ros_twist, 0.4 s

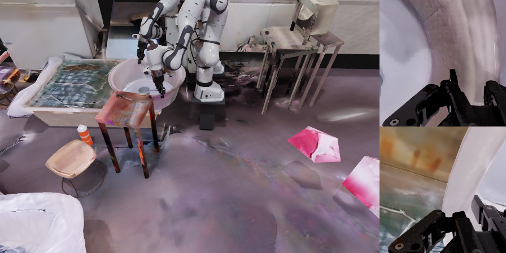R 538 -50 427, 27 26 -93, -51 86 10, 19. L 277 364 424, -8 -1 -100, -56 83 4, 28. Camera -31 1610 1371, 7 -71 -70, -99 -10 1

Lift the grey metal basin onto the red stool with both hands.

right_twist: {linear: {x: 0.000, y: 0.000, z: 0.001}, angular: {x: 0.00, y: 0.00, z: 0.00}}
right_gripper: {position: 0.000}
left_twist: {linear: {x: 0.000, y: -0.001, z: 0.001}, angular: {x: 0.00, y: 0.00, z: 0.00}}
left_gripper: {position: 0.000}
